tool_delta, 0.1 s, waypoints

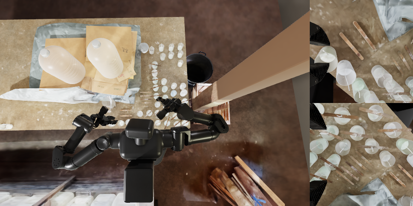R 56 1197 190, -30 94 17, -67 -34 67, 90. L -355 1329 70, 49 87 6, 69 -35 -63, 33. Camera 1465, 0 99 17, 100 0 0

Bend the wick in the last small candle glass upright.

R500500500500501500499 L488503519500500499499
